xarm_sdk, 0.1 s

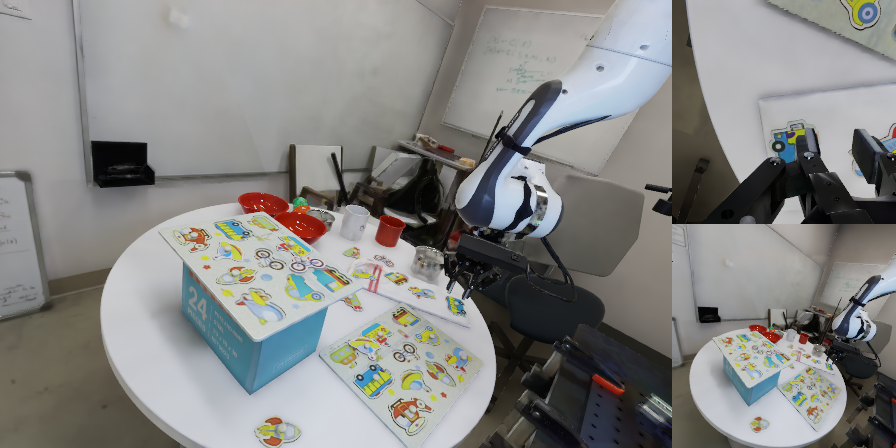R 420 -248 79, 2 -3 -100, 92 38 0, 31. Camera 254 499 485, 56 -72 -42, -69 -68 24
arm.set_servo_cartesian([419.6, -247.7, 79.3, 179.7, 1.8, 112.4])
arm.set_gripper_position(302)

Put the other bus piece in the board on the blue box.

arm.set_servo_cartesian([419.7, -282.7, 67.9, 180.1, -0.2, 112.8])
arm.set_gripper_position(295)
